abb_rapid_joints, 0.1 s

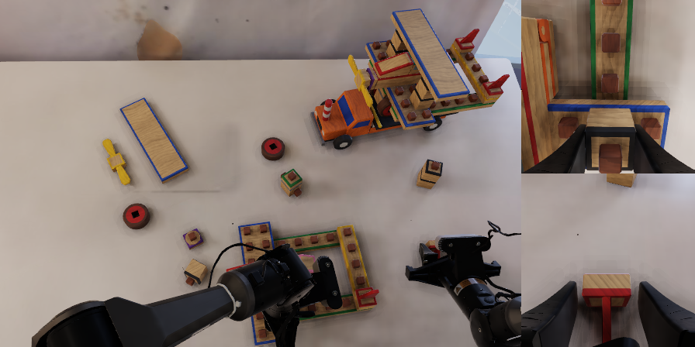R joints 0 102 -8 -7 -49 2, 290 -295 17, 76 3 -64, 5 -100 0, 45. L joints -59 103 -65 0 55 23, 171 18 58, 1 1 -100, -99 -14 -1, 31. Camera 10 47 845, 48 0 -88, -1 -100 0
T_ROB_R: MoveAbsJ [-0.1,102.1,-7.7,-6.9,-49.1,1.6], vmax, fine, tool0;
T_ROB_R: g_MoveTo 45.3;
T_ROB_L: MoveAbsJ [-58.8,102.7,-64.8,0.0,55.5,23.2], vmax, fine, tool0;
T_ROB_L: g_MoveTo 31.1;

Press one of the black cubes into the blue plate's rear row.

T_ROB_R: g_MoveTo 46.5;
T_ROB_L: MoveAbsJ [-58.6,103.2,-64.4,-0.2,55.3,24.1], vmax, fine, tool0;
T_ROB_L: g_MoveTo 0.0;
